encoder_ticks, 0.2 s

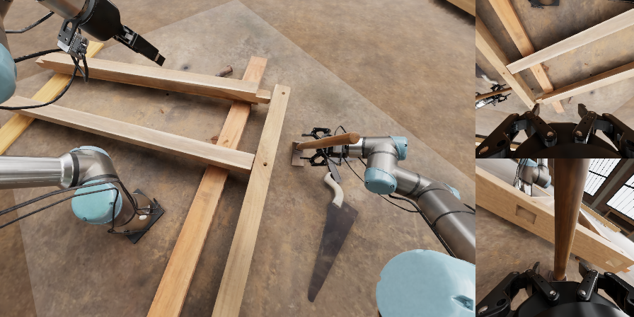R joints 101 -45 82 -122 -34 51, 614 58 81, -21 80 -56, 73 51 45, 87. L joints 73 -127 111 -103 -83 -15, 370 486 436, 50 -2 -87, 0 100 -3, 88. Camera 153 30 761, 34 27 -90, 62 -79 0
3202,1532,2984,666,1661,2623,87,2881,603,3310,878,1106,1873,88

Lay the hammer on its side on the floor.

3201,1529,2988,656,1660,2632,48,2881,603,3310,878,1106,1873,88
